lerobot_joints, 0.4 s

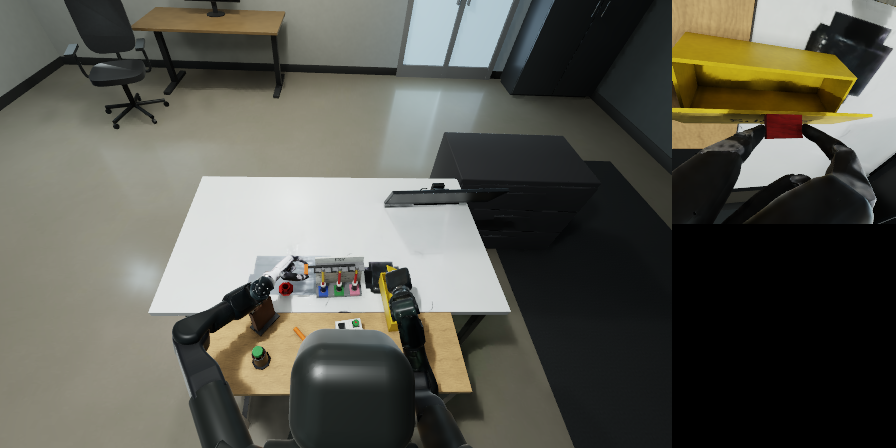R joints -44 -8 0 -9 -96 -11 70, 547 -183 140, 29 -30 -91, 92 33 19, 32, tips 5 95 177, 6 146 193, -8 97 125, -27 96 127, -46 98 126. L joints -73 48 -83 17 -56 8 15, 584 138 172, 11 -96 -26, 99 11 1, 40, tips 37 92 158, 40 155 167, 38 104 106, 57 107 99, 74 111 95. Camera -47 37 1144, 66 0 -75, 3 -100 3
{"right_j1.pos": -43.8, "right_j2.pos": -7.8, "right_j3.pos": 0.1, "right_j4.pos": -8.8, "right_j5.pos": -96.3, "right_j6.pos": -11.3, "right_j7.pos": 69.7, "right_grip.pos": 34, "right_thumb_x.pos": 4.9, "right_thumb_y.pos": 94.7, "right_thumb_z.pos": 177.4, "right_index_x.pos": 5.7, "right_index_y.pos": 146.0, "right_index_z.pos": 192.9, "right_middle_x.pos": -7.5, "right_middle_y.pos": 96.7, "right_middle_z.pos": 125.4, "right_ring_x.pos": -27.0, "right_ring_y.pos": 96.2, "right_ring_z.pos": 126.8, "right_little_x.pos": -46.2, "right_little_y.pos": 98.4, "right_little_z.pos": 125.6, "left_j1.pos": -73.1, "left_j2.pos": 47.8, "left_j3.pos": -83.2, "left_j4.pos": 17.4, "left_j5.pos": -55.8, "left_j6.pos": 7.9, "left_j7.pos": 14.6, "left_grip.pos": 42, "left_thumb_x.pos": 36.7, "left_thumb_y.pos": 91.7, "left_thumb_z.pos": 157.8, "left_index_x.pos": 39.7, "left_index_y.pos": 155.0, "left_index_z.pos": 167.4, "left_middle_x.pos": 38.5, "left_middle_y.pos": 104.0, "left_middle_z.pos": 105.5, "left_ring_x.pos": 57.4, "left_ring_y.pos": 106.6, "left_ring_z.pos": 99.3, "left_little_x.pos": 73.6, "left_little_y.pos": 110.8, "left_little_z.pos": 94.7}

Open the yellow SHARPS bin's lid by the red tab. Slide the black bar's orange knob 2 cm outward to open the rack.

{"right_j1.pos": -45.1, "right_j2.pos": -13.9, "right_j3.pos": -9.5, "right_j4.pos": -6.4, "right_j5.pos": -78.8, "right_j6.pos": -7.3, "right_j7.pos": 71.1, "right_grip.pos": 18, "right_thumb_x.pos": 4.9, "right_thumb_y.pos": 94.7, "right_thumb_z.pos": 177.4, "right_index_x.pos": 5.8, "right_index_y.pos": 145.8, "right_index_z.pos": 192.9, "right_middle_x.pos": -7.5, "right_middle_y.pos": 96.7, "right_middle_z.pos": 125.4, "right_ring_x.pos": -27.0, "right_ring_y.pos": 96.2, "right_ring_z.pos": 126.8, "right_little_x.pos": -46.2, "right_little_y.pos": 98.4, "right_little_z.pos": 125.6, "left_j1.pos": -74.5, "left_j2.pos": 48.2, "left_j3.pos": -86.4, "left_j4.pos": 17.6, "left_j5.pos": -57.6, "left_j6.pos": 6.2, "left_j7.pos": 15.2, "left_grip.pos": 62, "left_thumb_x.pos": 36.7, "left_thumb_y.pos": 88.8, "left_thumb_z.pos": 158.1, "left_index_x.pos": 39.6, "left_index_y.pos": 161.6, "left_index_z.pos": 167.7, "left_middle_x.pos": 38.5, "left_middle_y.pos": 104.0, "left_middle_z.pos": 105.5, "left_ring_x.pos": 57.4, "left_ring_y.pos": 106.6, "left_ring_z.pos": 99.3, "left_little_x.pos": 73.6, "left_little_y.pos": 110.8, "left_little_z.pos": 94.7}
